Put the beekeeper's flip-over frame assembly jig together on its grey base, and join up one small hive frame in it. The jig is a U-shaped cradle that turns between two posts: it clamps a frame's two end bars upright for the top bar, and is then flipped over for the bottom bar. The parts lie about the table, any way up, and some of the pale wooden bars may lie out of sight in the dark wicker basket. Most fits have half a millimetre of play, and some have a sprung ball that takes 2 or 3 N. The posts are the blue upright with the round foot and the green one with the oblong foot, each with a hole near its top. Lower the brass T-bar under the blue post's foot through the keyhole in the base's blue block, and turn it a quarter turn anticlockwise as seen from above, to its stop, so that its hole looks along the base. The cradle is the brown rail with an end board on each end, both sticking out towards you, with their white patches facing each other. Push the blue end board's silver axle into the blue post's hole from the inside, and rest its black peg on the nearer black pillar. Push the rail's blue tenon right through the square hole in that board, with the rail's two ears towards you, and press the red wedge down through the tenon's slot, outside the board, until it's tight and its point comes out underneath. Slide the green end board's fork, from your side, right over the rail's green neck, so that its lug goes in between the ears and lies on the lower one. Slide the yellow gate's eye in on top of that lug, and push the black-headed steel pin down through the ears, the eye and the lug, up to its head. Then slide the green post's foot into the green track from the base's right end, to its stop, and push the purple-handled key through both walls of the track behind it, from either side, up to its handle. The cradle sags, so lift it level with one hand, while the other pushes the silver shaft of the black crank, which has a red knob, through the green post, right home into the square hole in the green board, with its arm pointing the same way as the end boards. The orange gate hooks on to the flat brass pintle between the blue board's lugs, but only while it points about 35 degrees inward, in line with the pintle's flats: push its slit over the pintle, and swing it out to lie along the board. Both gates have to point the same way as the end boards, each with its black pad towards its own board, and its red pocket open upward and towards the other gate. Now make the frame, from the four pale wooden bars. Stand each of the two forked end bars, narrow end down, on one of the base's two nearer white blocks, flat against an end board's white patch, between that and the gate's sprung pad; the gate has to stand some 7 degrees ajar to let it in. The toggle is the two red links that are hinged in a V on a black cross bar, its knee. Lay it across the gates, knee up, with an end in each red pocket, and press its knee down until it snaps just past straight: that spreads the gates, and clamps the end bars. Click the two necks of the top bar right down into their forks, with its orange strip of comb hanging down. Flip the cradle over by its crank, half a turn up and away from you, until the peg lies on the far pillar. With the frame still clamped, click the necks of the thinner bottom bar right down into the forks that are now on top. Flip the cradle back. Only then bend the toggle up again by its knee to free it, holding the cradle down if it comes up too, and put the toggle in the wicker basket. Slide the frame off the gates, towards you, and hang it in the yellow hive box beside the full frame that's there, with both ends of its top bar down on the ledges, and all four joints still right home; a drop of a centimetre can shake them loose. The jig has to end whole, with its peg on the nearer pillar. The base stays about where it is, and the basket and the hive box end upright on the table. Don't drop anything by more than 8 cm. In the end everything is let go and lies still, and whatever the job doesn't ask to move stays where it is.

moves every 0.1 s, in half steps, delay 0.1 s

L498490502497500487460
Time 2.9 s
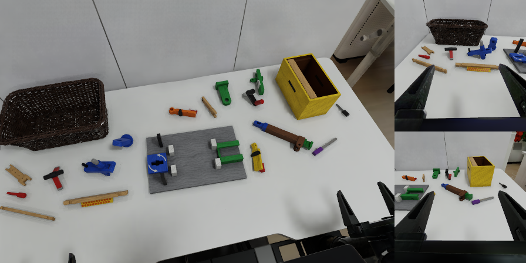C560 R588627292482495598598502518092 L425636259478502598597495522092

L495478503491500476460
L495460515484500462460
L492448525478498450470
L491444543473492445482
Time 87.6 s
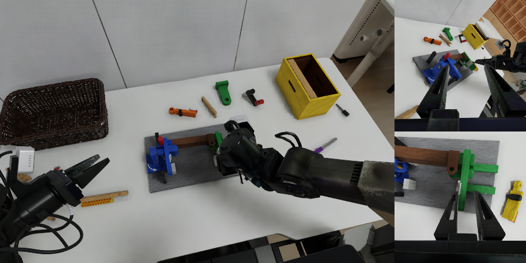C560 R521643322471575560595513530022 L453611303566518573565438456050

R585522525471524537500
R592532520474526541500
R595544513476526544500
R587548497479522538500
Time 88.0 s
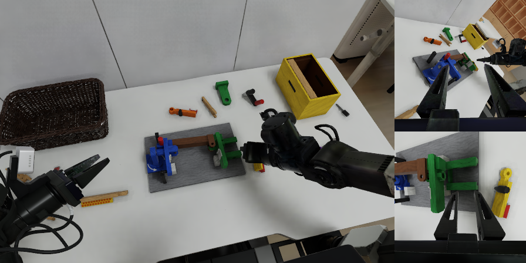C560 R535649325456575549589544513022 L453611303566518573565438456050

R578546489482522533500
R559536482486516526500
R547528482489512520500
R527514490495508511500
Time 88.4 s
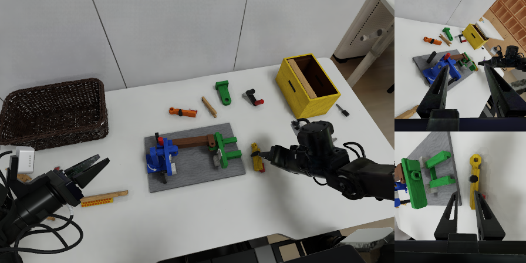C560 R547656323445569546577563497022 L453611303566518573565438456050

R513508495497504503500
R502502498
hold
hold
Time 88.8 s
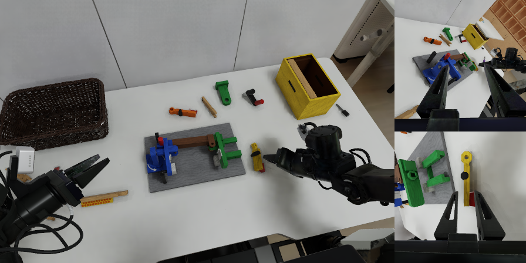C560 R550657322444568546575566494022 L453611303566518573565438456050

hold
R493512503500502502500
R486524507499502506500
R484532509
R484536507
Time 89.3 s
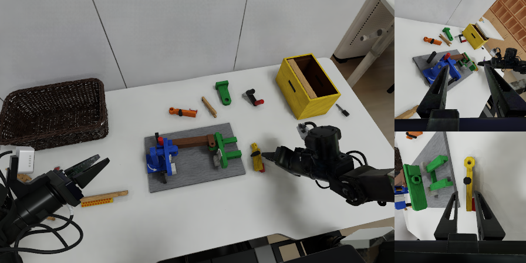C560 R548658324442565549573569494022 L453611303566518573565438456050

R486528507
R489524504
R494516501498500498478
R497510497498500498478
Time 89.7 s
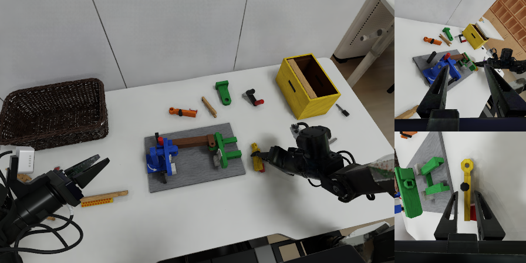C560 R546662326442566548573569494016 L453611303566518573565438456050

R499506496498500498491
R499506496498500500492
R499506496498500500492
R499506496498500498492
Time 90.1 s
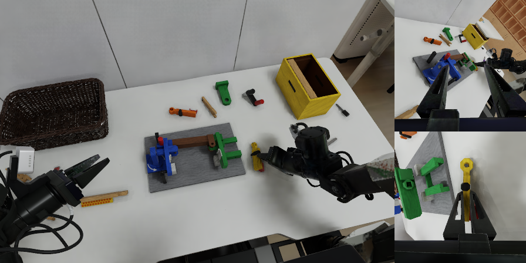C560 R546662326442566548573569494008 L453611303566518573565438456050

R499492496
R500478498
R500466498
R500458502
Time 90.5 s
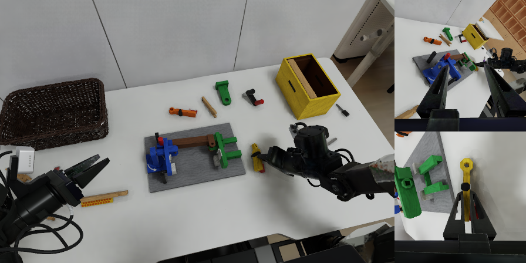C560 R546662325444569546574567492008 L453611303566518573565438456050

R496464507505500503492
R498478508507500504492
R499490504
R499492504
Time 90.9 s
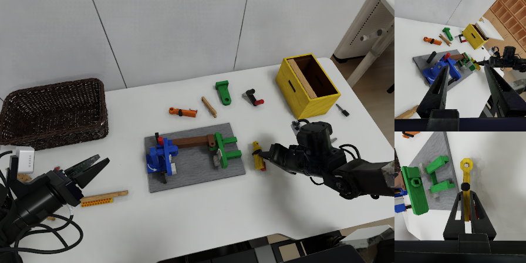C560 R546658325443568547574567492008 L453611303566518573565438456050

R499492504
R501492504
R500494502
hold
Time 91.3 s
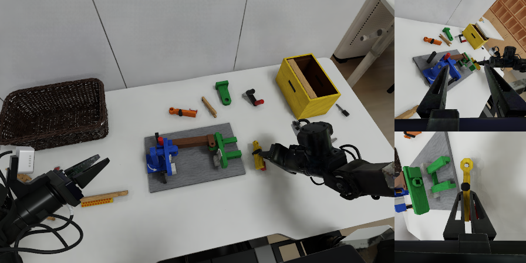C560 R546657325443567547574567493008 L453611303566518573565438456050

hold
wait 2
R478478507500502510492
R456458513502506521492
R431434514503504531492
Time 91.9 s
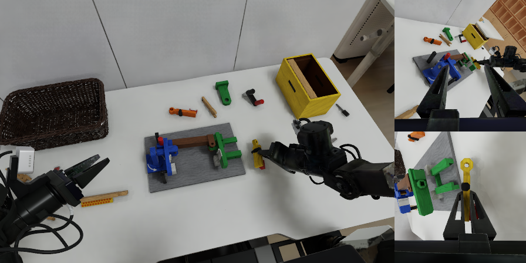C560 R544655326441565549570571491008 L453611303566518573565438456050

R419422507502502537492
R411418505502500539492
R405420502500498539492
R401428503496498536492 L506500499487490493488
